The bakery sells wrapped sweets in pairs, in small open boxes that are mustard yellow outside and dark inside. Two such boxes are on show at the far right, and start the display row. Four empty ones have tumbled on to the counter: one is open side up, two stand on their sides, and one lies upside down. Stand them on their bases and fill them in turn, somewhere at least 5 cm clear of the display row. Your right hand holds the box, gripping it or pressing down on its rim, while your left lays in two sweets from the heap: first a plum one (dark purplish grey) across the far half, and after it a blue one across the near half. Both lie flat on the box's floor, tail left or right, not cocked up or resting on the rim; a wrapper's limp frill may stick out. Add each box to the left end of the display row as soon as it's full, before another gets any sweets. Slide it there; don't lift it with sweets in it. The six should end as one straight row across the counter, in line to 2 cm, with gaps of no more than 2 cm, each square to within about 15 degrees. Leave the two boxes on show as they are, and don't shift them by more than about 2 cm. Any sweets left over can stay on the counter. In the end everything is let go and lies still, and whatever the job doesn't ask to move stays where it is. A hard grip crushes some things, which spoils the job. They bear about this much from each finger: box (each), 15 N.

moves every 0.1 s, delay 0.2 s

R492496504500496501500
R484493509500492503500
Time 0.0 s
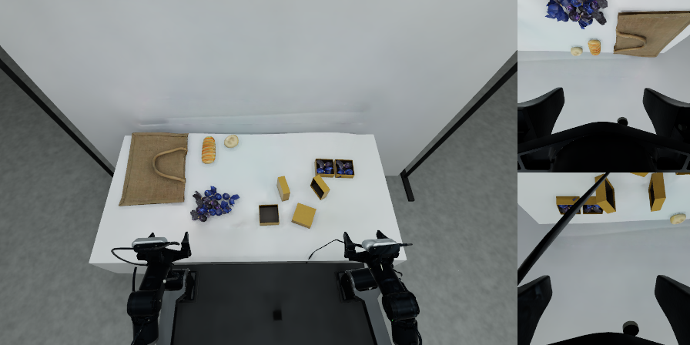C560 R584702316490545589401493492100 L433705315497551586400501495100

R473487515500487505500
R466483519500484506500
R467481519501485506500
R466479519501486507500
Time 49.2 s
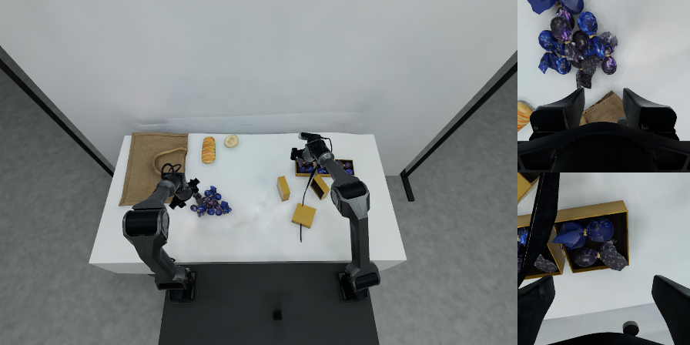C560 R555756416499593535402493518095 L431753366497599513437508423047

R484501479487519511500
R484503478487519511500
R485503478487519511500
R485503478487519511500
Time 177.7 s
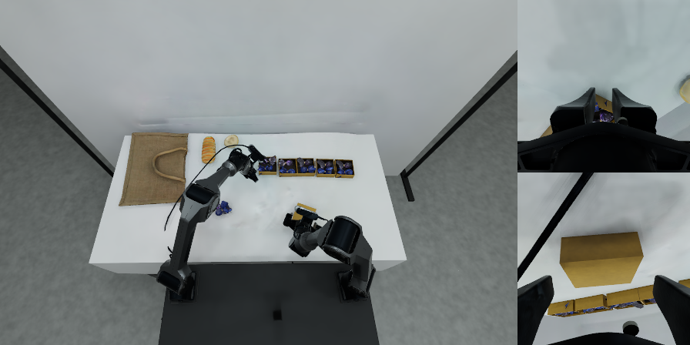C560 R550765348518574564407491537096 L493763404510594532438481576020

L530507506501525504500
L529507505501524504500
L521505501500517503500
L520505500500515503500
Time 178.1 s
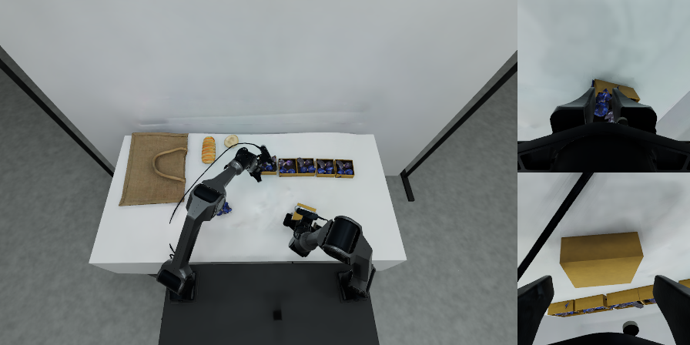C560 R550765348518574564407491537096 L501765408514594531461476589020

L519505500500514502500
L519505500500514502500
L515505498500510501500
L514505497500509501500
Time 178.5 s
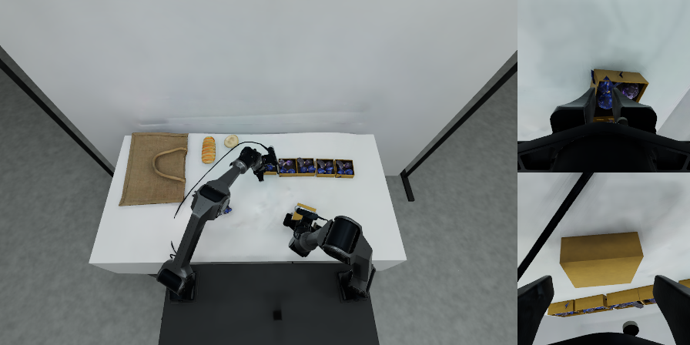C560 R550765348518574564407491537096 L506766409516594530479474594020

L513505498500509501500
L514504498500509501500
L514504498500510501500
L514504497499509501500
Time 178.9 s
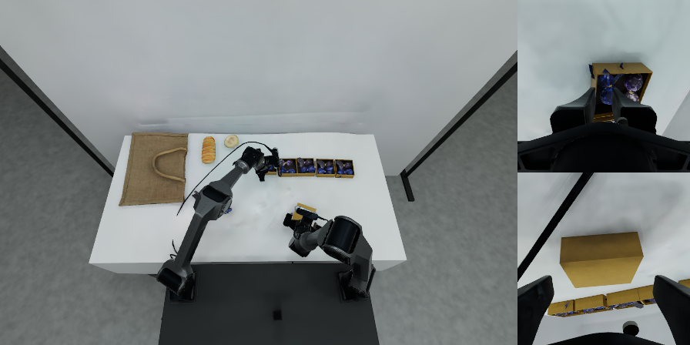C560 R550765348518574564407491537096 L509767410517594530488472595020

L512504497499507500500
L509503496499505500500
L507503496
L506502496
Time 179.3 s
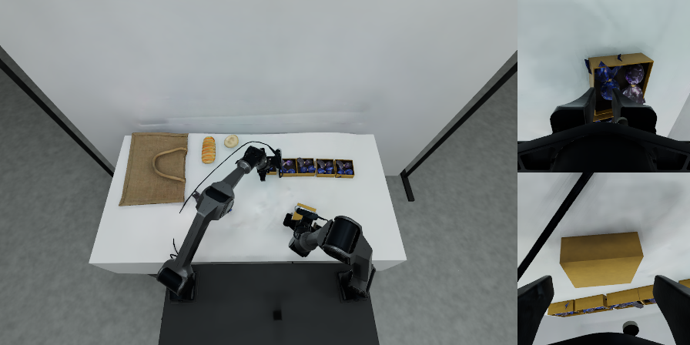C560 R550765348518574564407491537096 L512767410519594529498471596020

L506502496
L506502496
L505502497
L503502498
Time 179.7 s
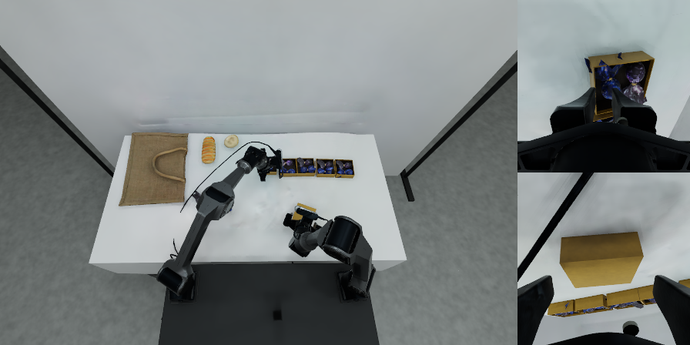C560 R550765348518574564407491537096 L513768410519594528500471596020

hold
hold
hold
hold
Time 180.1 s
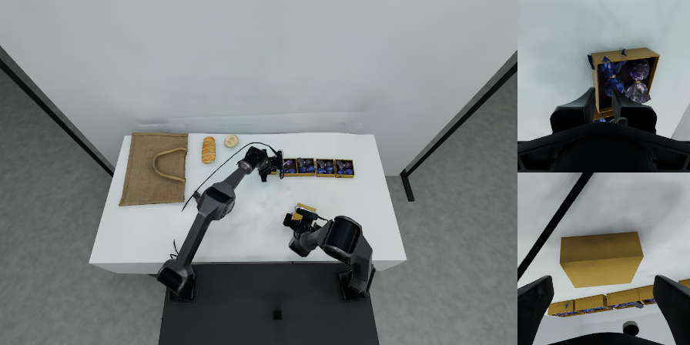C560 R550765348518574564407491537096 L514768409520594527500472596020

L500503500
L500506500
L501508500
L501507501
L502507501
L502507502
L503507502
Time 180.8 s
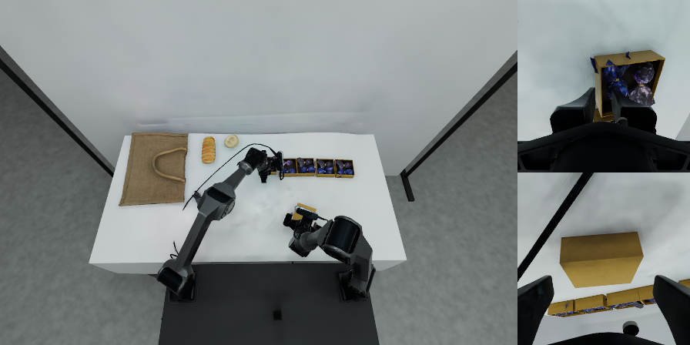C560 R550765348518574564407491537096 L513770409519595526500473596020

L502508502
L502508501
L502509499
L502509498
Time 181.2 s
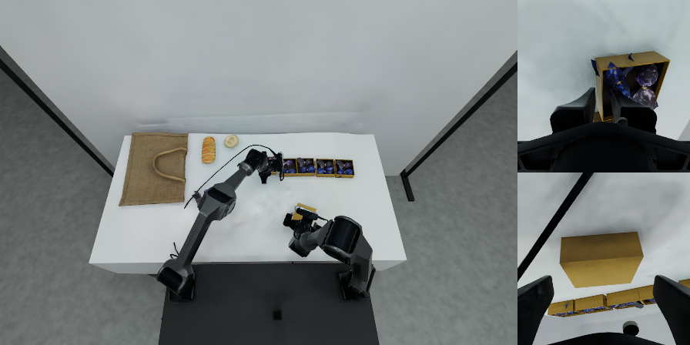C560 R550765348518574564407491537096 L514772409519594527500473596020

L501508495
L500506493
L499506490
L500500491
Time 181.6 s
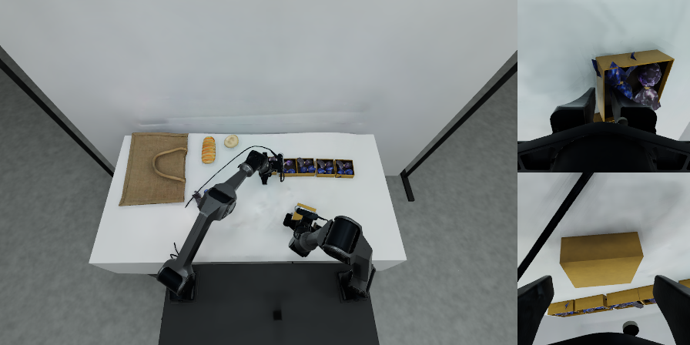C560 R550765348518574564407491537096 L514775409520594527501472596020

L501495496
L501494500
L500495501
L500495501
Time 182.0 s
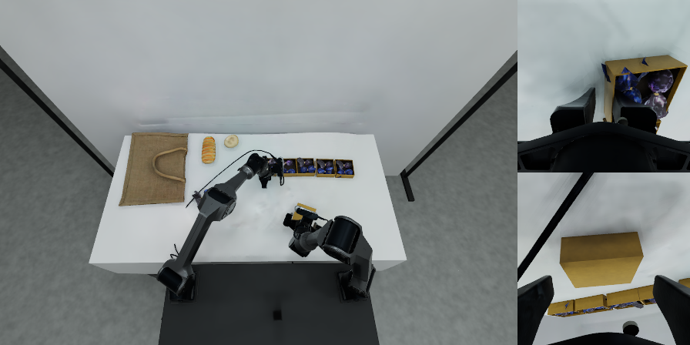C560 R550765348518574564407491537096 L514776405519595526501473596020

L500495501
L500495502
L500496502
L500498501
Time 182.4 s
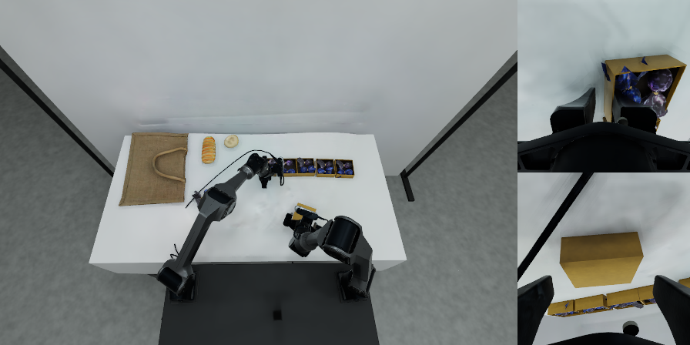C560 R550765348518574564407491537096 L514776405520594526501473596020

hold
hold
hold
hold
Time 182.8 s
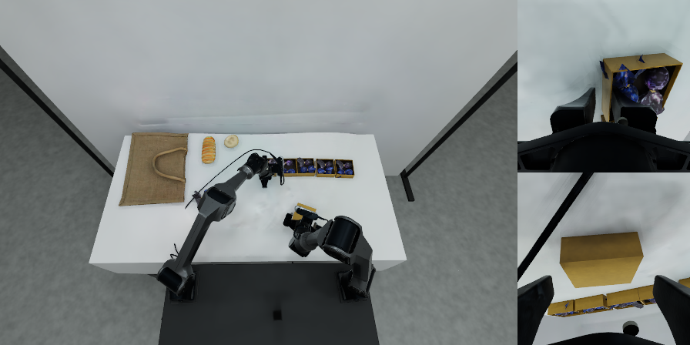C560 R550765348518574564407491537096 L514775406520594527500472596020

L500493501
L500487502
L499474500
L498463499
L487458491499496500506
L477459484498493499506
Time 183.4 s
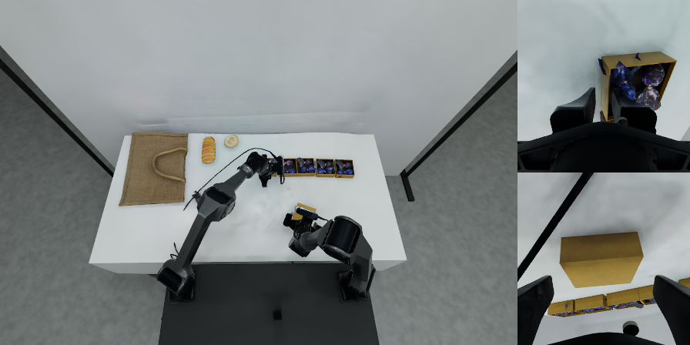C560 R550765348518574564407491537096 L514771406520594527500472596020

L465473481496488500518
L459486484496485500516
L462495489497485500508
L461497489497484499511
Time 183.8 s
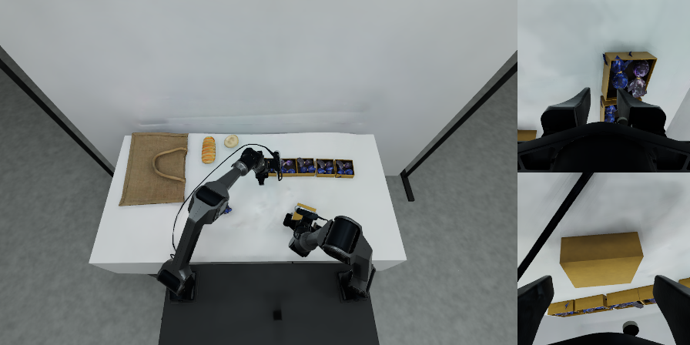C560 R550765348518574564407491537096 L508758400518595527492474596036

L460495488497484499510
L464494488497485499505
L463494488498484499500
L461494487498483499500
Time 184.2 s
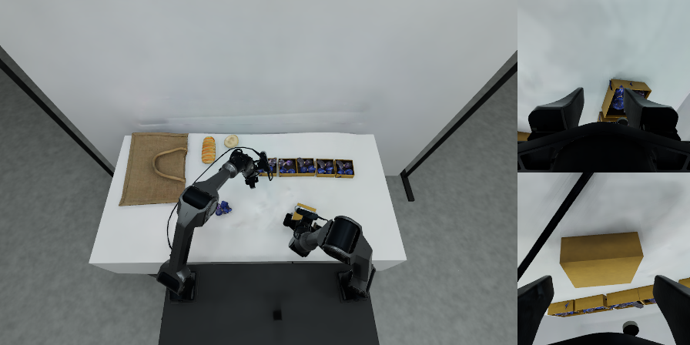C560 R550765348518574564407491537096 L497756396514595526477477595049

L464495487497484499500
L463494487497484499500
L461494487497484499500
L463495488497485499500
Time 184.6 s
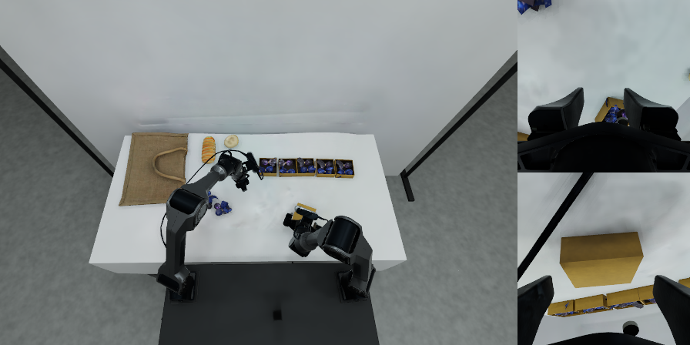C560 R550765348518574564407491537096 L484753390510596525459481589050

L462495487497484499500
L461494486497483499500
L464495487497485500500
L463495487497485500500
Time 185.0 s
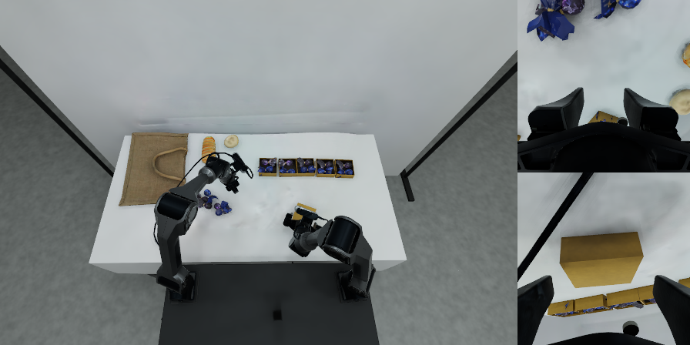C560 R550765348518574564407491537096 L472751385507597524443484581050

L461495485496484500500
L463496484496485500500
L461496483495484500500
L460495482495484500500
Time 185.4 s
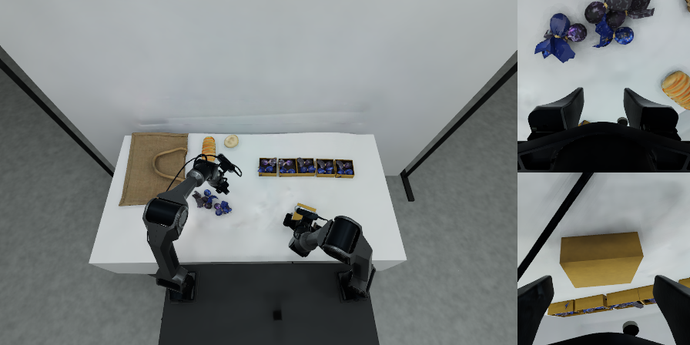C560 R550765348518574564407491537096 L461748380504597523430486570050

L463496483495485500500
L462496482495484499500
L463496482495484499500
L465496483495485499500
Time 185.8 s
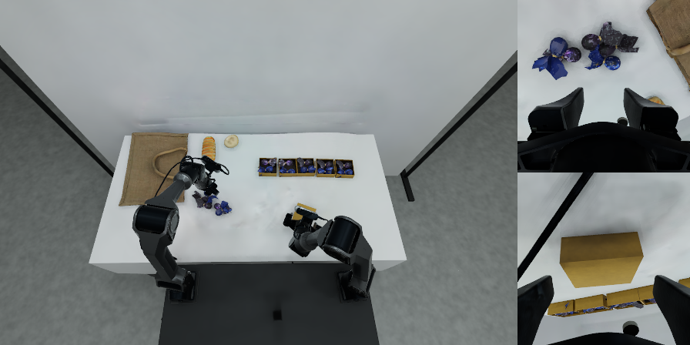C560 R550765348518574564407491537096 L450746376501598521420488559050

L476498487496490500500
L482499488496492500500
L484500488496492499500
L483500488496492499500
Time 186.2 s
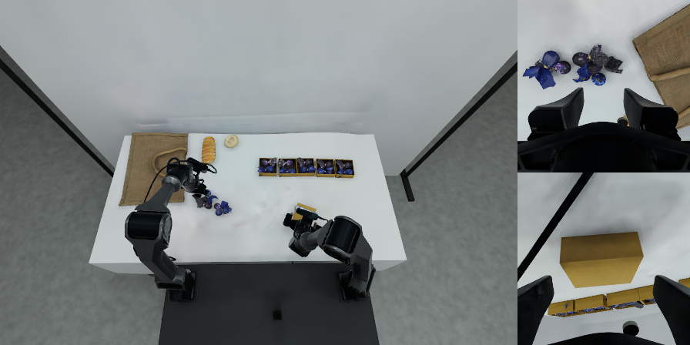C560 R550765348518574564407491537096 L439744371498598518411490545050

L485500489497493499500
L488500490497494499500
L490500491497495499500
L491500492497495499500
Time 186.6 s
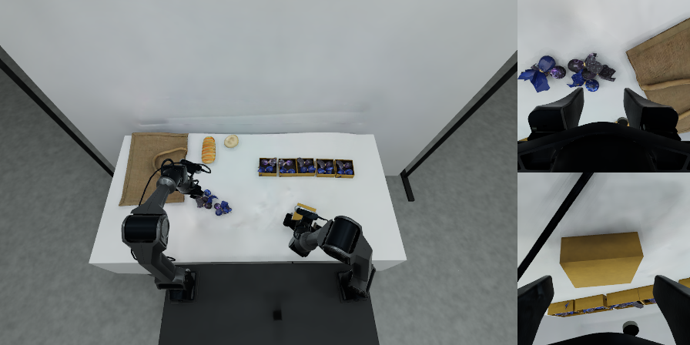C560 R550765348518574564407491537096 L434743369497599516408491539050

L492501491497495499500
L492501491497495499500
L494502492497496499500
L496502494497498499500
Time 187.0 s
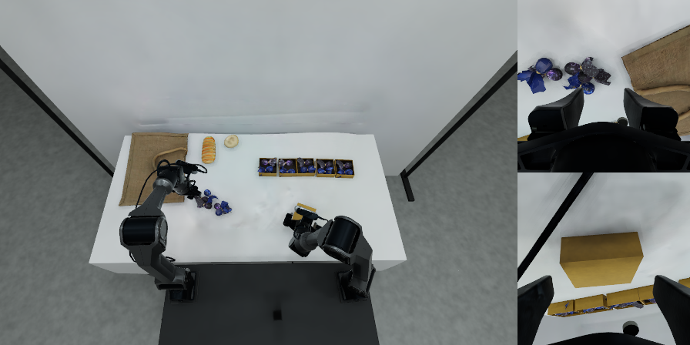C560 R550765348518574564407491537096 L431742367496599516407491535050

L498502495497499499500
L499502496
L499502496
L499502497
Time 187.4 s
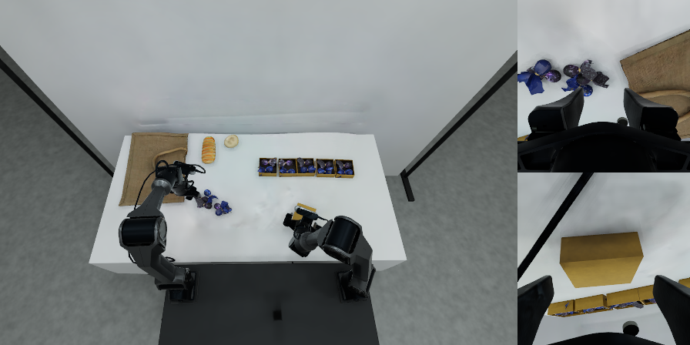C560 R550765348518574564407491537096 L430742367496599515406491533050

L500501498
hold
hold
hold
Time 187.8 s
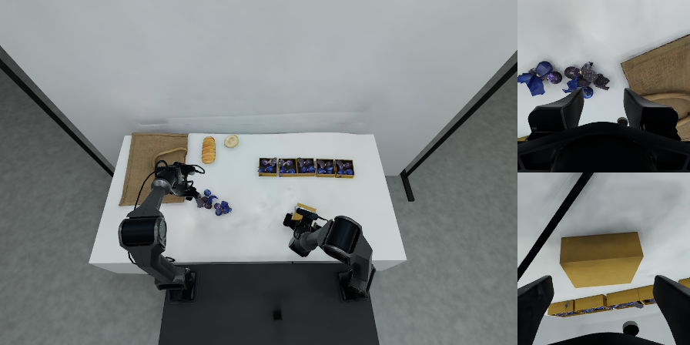C560 R550765348518574564407491537096 L430742366497599513406492532050

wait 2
R501507502497499498500
R501514504495499496500
R501524506493498496500
R499526509493498497500
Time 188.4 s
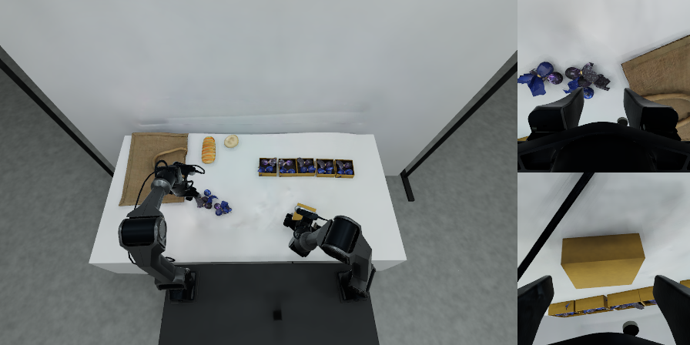C560 R550766348520575563407493536096 L430742365497599513406493532050

R498522508495499498500
R498520506496499499500
R502524501495500499500
R503517500496501500500
